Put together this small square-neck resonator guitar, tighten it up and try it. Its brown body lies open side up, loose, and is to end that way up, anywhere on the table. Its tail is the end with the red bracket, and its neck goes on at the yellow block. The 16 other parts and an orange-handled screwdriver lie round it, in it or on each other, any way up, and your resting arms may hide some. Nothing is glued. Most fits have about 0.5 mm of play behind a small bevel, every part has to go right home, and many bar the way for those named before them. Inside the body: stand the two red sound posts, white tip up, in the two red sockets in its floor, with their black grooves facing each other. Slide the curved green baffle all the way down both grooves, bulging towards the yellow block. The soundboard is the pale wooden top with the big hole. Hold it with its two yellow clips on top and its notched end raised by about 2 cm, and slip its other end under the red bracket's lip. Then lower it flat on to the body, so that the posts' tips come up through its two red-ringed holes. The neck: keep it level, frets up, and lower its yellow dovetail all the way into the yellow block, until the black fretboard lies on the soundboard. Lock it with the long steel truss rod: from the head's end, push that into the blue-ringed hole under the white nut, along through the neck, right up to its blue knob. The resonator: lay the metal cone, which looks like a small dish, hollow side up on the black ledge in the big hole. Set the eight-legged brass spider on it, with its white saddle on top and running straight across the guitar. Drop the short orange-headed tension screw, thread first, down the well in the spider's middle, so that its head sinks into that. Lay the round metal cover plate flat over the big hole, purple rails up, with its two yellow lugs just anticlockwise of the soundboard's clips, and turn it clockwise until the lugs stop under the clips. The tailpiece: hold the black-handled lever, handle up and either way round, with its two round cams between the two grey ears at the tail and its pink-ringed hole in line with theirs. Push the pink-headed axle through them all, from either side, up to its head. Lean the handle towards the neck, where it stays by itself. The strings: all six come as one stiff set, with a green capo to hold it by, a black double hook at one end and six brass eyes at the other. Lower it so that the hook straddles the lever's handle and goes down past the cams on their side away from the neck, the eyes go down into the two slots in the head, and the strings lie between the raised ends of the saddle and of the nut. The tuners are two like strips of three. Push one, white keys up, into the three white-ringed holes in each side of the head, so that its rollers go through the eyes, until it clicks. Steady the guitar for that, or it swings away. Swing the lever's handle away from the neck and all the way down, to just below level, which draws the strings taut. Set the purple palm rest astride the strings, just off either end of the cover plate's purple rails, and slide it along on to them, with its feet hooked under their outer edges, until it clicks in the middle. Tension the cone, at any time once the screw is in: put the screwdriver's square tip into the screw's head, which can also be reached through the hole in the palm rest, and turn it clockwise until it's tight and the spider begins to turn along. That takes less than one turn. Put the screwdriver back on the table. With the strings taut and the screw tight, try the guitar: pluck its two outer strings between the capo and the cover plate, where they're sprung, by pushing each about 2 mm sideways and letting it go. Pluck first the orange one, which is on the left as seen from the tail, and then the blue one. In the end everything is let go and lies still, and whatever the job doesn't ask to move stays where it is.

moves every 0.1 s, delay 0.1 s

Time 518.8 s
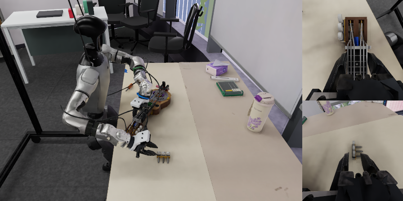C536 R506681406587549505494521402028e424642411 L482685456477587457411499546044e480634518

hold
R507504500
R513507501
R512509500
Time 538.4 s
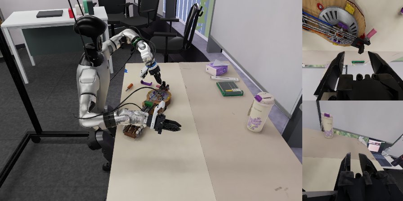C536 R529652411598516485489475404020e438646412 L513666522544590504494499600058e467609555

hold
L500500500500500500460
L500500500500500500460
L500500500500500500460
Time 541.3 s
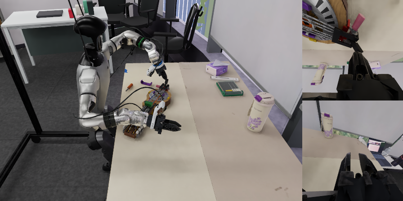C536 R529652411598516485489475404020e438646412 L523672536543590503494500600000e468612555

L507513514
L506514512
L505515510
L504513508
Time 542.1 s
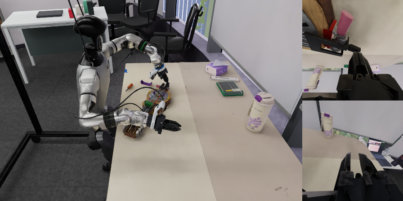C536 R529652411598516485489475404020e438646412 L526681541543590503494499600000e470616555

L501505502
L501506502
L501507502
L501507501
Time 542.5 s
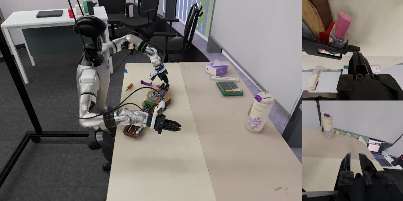C536 R529652411598516485489475404020e438646412 L526683542543590503494499600000e470618554

L501504501
hold
hold
hold
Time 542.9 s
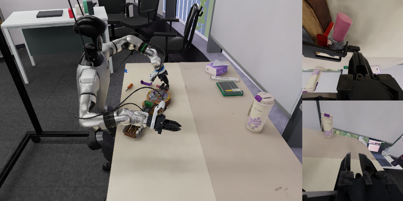C536 R529652411598516485489475404020e438646412 L526683542544590503494499600000e470618554

hold
hold
L500495501
L500489502
L501483503
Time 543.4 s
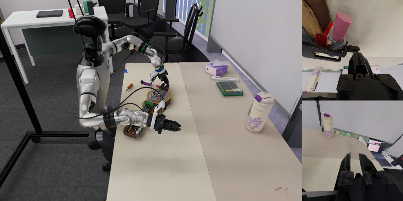C536 R529652411598516485489475404020e438646412 L526683542543590504494499600000e470618554

L503480503
L502485501
L501492500
L502495499
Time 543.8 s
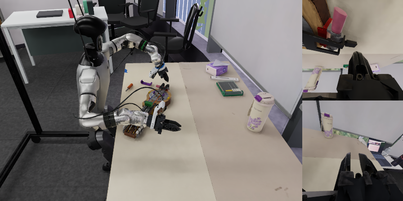C536 R529652411598516485489475404020e438646412 L526679544543590504495498600000e470616554

L502495498
L502495498
L502495498
L502496498
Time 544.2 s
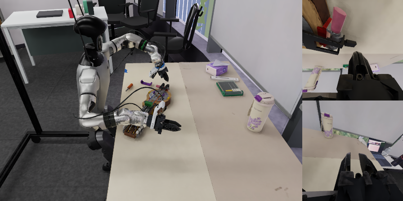C536 R529652411598516485489475404020e438646412 L526678544543590504494498600000e469615554

L501498498
hold
hold
hold
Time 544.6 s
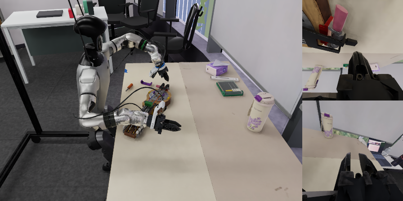C536 R529652411598516485489475404020e438646412 L526678543543590504494499600000e469615555

hold
L494491505497493502540
L486482511493487505540
L477483511490484509529
L473491508488485512510
L470500504488487515500
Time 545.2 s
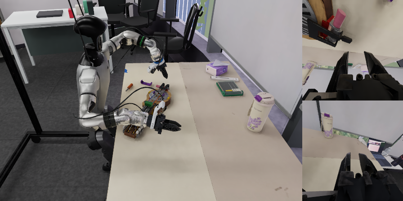C536 R529652411598516485489475404020e438646412 L521672548536593503477506597039e465612558

L469503503488487516500
L468507503488488517500
L467509502488488517500
L466511502488489518500
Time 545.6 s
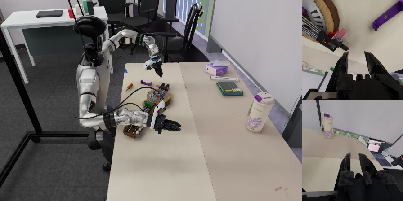C536 R529652411598516485489475404020e438646412 L511673548520598493461514591040e463612560

L465512501487489518500
L466510500487489518500
L466509500487489517500
L467506500486489517500
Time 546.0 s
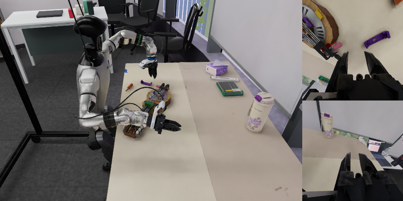C536 R529652411598516485489475404020e438646412 L500676549502598481446517583040e461614562

L468505501485489516500
L469502502485488516500
L470501503485488515500
L471502504485487515500
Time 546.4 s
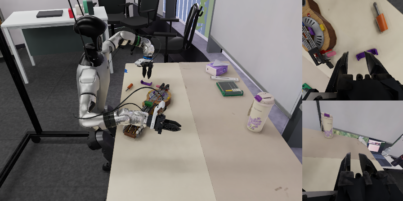C536 R529652411598516485489475404020e438646412 L489676549488593464432519571040e459616564

L471503506486487515500
L471506507487486515500
L472509508489486515500
L473512509491486514500
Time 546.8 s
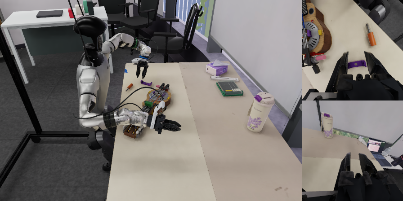C536 R529652411598516485489475404020e438646412 L479678551479583448419515557040e456621565

L477512508493487513500e489517506
L480511507495489511500
L486508505497491508500
L489506505498493506500
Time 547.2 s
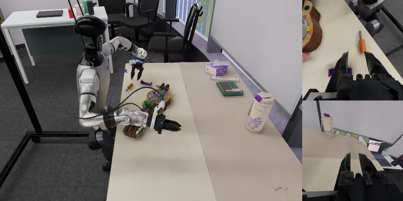C536 R529652411598516485489475404020e438646412 L472681552476575439411508545040e454626567

L488507505499494506500
L489507505499495506500
L489507504500496506500
L489507505500496506500
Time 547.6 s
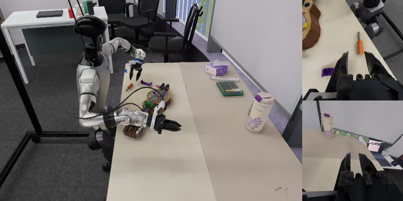C536 R529652411598516485489475404020e438646412 L470683552475573436409505541040e452627567

L488507505500496506500
L489507505500496506500
L492505504500497504500
L493504503501498503500
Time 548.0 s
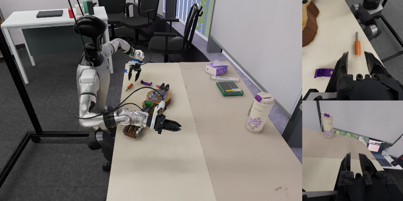C536 R529652411598516485489475404020e438646412 L468684553474571434407501538040e452629567

L494503503
L493503503501499503500
L492503504501500503500
L493503504
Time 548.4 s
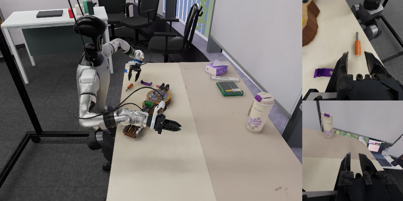C536 R529652411598516485489475404020e438646412 L468684553474571434407501537040e452629567

L496502503
L497502501
L498501500
hold
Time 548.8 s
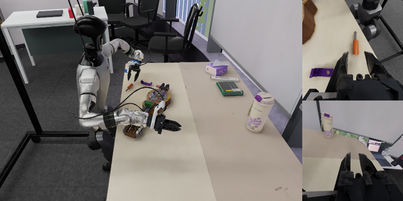C536 R529652411598516485489475404020e438646412 L467685554474571435407500537040e452629568

hold
hold
hold
hold
hold
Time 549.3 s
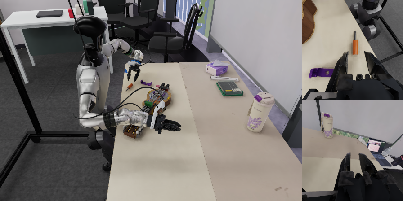C536 R529652411598516485489475404020e438646412 L467685554473571435407499537040e452629568

hold
L498506495
L497511490
L496512490
L497510490
L498509492
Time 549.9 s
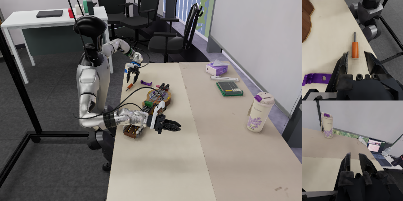C536 R529652411598516485489475404020e438646412 L465688551474571434407500537040e452629567

L498508493
L499507494
L499504495
L499504495
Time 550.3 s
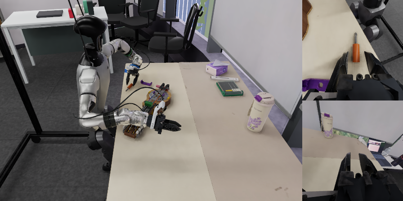C536 R529652411598516485489475404020e438646412 L464691548473571435407499537040e452629567

L500505495
L500506495
L501504496
L501502498
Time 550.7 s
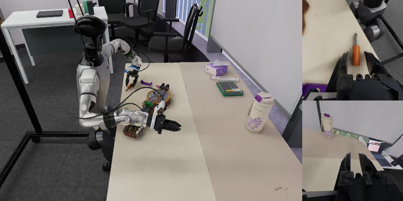C536 R529652411598516485489475404020e438646412 L464692547473571435407499537040e452629567

L502500499
L502500499
L502500499
L502500499
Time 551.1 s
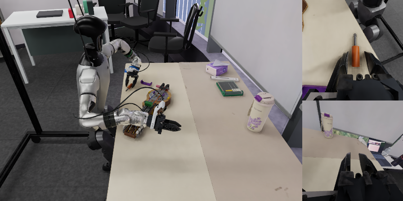C536 R529652411598516485489475404020e438646412 L464692547473571435407499537040e452629567

hold
hold
hold
L501500500500501500467
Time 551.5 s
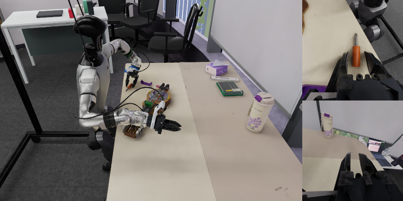C536 R529652411598516485489475404020e438646412 L464692547474571435407499537040e453629567

L501500500500501500467
L500500500501501500479
L501499501500500500489
L499500500500500500489
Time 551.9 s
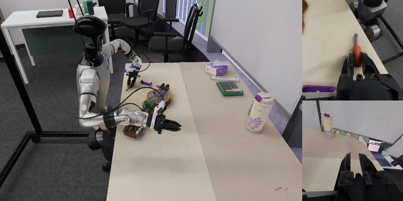C536 R529652411598516485489475404020e438646412 L464692547473571435407499538018e453629567

L499500500500500500489
hold
hold
hold
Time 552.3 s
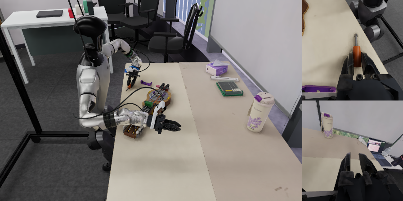C536 R529652411598516485489475404020e438646412 L464692547473571435407499538018e453629567

hold
hold
L505488501503501499490
L510476501506502497490
L517472502512504495490
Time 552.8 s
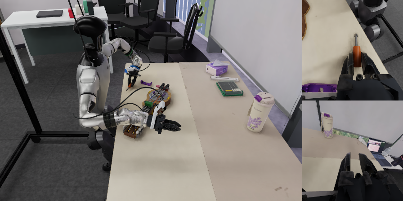C536 R529652411598516485489475404020e438646412 L467688547476574438408502538018e452625567

L518478500515505494490
L522484499518506493490
L525487499519506492490
L529487498519506490490
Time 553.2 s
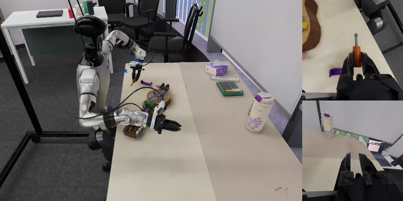C536 R529652411598516485489475404020e438646412 L475680548480587455410502544018e450614568

L531486498520505489490
L533485496519505488490
L535484494519504487490
L537482490519504486490
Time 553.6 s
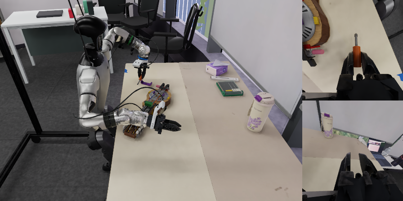C536 R529652411598516485489475404020e438646412 L486676548491597478413503550018e451610566

L538480487519504485490
L537479483518504485490
L537478481518503485490
L527483485512502489490
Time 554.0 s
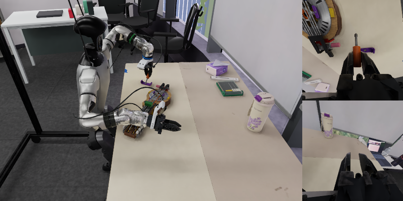C536 R529652411598516485489475404020e438646412 L498669543506600499417505555018e455607563

L525483482512502489490e517499489
L526482478513502488490e521499485
L524483476511503488490
L522483475512503488490
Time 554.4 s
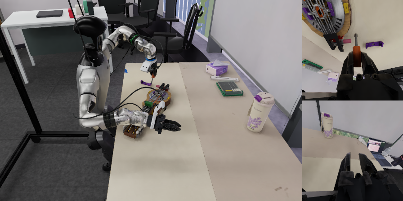C536 R529652411598516485489475404020e438646412 L505666537516598514419505558018e463606558

L521483470514503487490
L518486473511503489490
L514488473512502489490
L512490471514502489490
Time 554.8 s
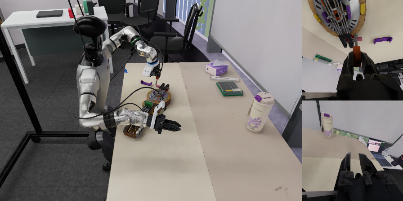C536 R529652411598516485489475404020e438646412 L510662530526592528420504560018e470605549

L510492472512504491490
L507494479511502491490
L505495480511502491490
L504496475511503490490
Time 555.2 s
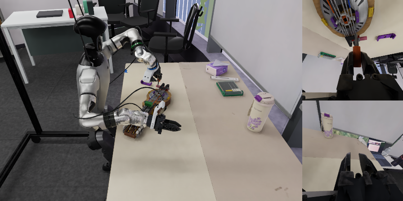C536 R529652411598516485489475404020e438646412 L512662520535584541425500566018e475604538

L504495485507501492490e504493471
L503496488505501493490e502492474
L501498489505500495490
L499501489505501496490
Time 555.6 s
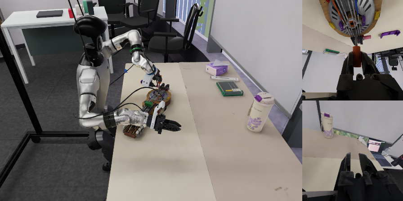C536 R529652411598516485489475404020e438646412 L512662516542577548426499567018e478603528

L500499489504501495490
L501497490504501495490
L501497489504502495490
L502497489504502495490e497496478
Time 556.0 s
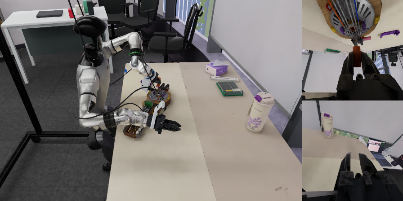C536 R529652411598516485489475404020e438646412 L511663513545573552427497568018e478604522

L502497491503501496490e497495482
L501498495
L502498499
L502497497
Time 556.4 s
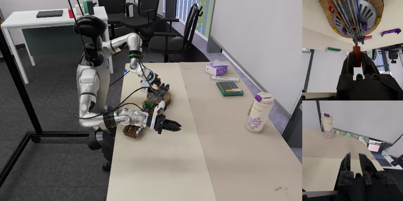C536 R529652411598516485489475404020e438646412 L511663512546570554427496568018e478603518

L502497497
L502497497
L501498497
L501498498
L500499498
